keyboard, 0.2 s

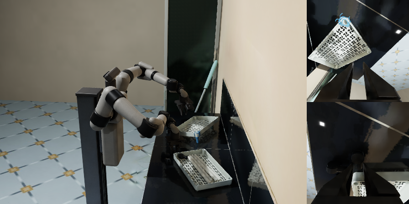R 123 898 1599, -1 100 0, 97 1 24, 26. L 199 752 1838, 5 99 13, -95 8 -31, 25. Base. Camera 925, 0 34 94, 100 0 0

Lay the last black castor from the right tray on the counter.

R> d4 r31 q1 l1 z11
